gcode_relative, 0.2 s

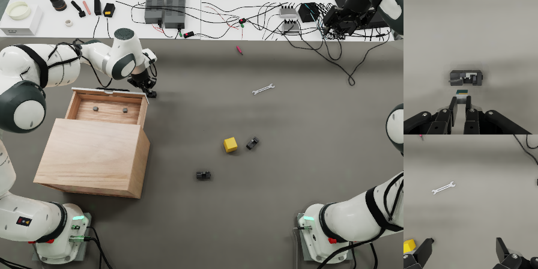R 611 -509 429, -3 3 -100, 4 -100 -3, 89. L 598 245 88, 0 -1 -100, -11 -99 1, 17. Camera -54 -17 1074, 39 -1 -92, 0 -100 1

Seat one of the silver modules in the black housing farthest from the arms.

T2 G91 G1 X0.4 Y-0.2 Z-4.8 A0.0 B0.0 C0.0 S0.0
